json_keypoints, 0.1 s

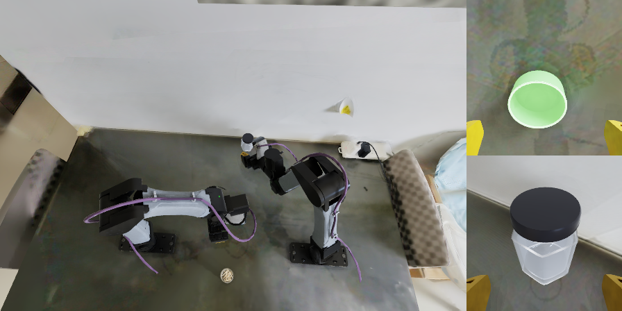R 403 -62 43, 79 48 -38, 52 -85 1, 78. L 80 57 43, -1 1 -100, -98 -22 1, 86. Camera -112 -8 930, 48 3 -88, 7 -100 0
{"right": {"points": [307.7, -119.7, 89.2, 377.0, -20.3, 43.0, 428.2, -104.4, 43.7]}, "left": {"points": [81.5, 56.2, 163.2, 27.9, 45.6, 43.9, 131.5, 69.0, 42.6]}}

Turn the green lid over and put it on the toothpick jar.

{"right": {"points": [301.7, -123.8, 105.3, 371.5, -22.8, 62.8, 423.6, -107.8, 63.3]}, "left": {"points": [86.4, 50.3, 147.9, 32.9, 39.1, 28.6, 136.4, 62.1, 27.2]}}
